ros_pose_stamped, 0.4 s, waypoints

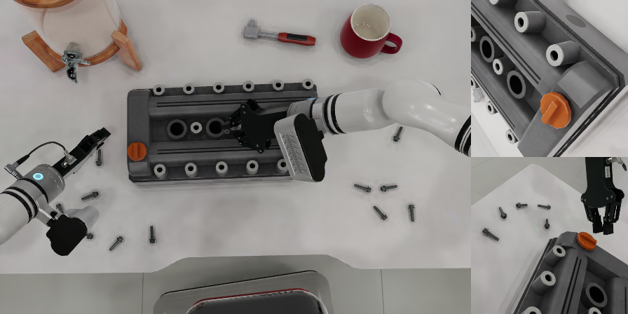R 375 -2 140, 14 73 -67, 84 27 47, 12. L 391 235 101, 61 -41 -68, -35 63 -70, 22. Camera 160 12 972, 20 -2 -98, -10 -99 0
right_pose: {position: {x: 0.3753, y: -0.0016, z: 0.1397}, orientation: {x: -0.469, y: -0.783, z: -0.383, w: 0.141}}
right_gripper: {position: 0.0118}
left_pose: {position: {x: 0.3908, y: 0.2350, z: 0.1014}, orientation: {x: -0.291, y: 0.869, z: -0.319, w: 0.243}}
left_gripper: {position: 0.0218}

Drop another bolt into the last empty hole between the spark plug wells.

right_pose: {position: {x: 0.3852, y: 0.0346, z: 0.1348}, orientation: {x: -0.575, y: -0.682, z: -0.413, w: 0.187}}
right_gripper: {position: 0.0000}
left_pose: {position: {x: 0.3924, y: 0.2556, z: 0.0715}, orientation: {x: -0.191, y: 0.928, z: -0.206, w: 0.246}}
left_gripper: {position: 0.0228}
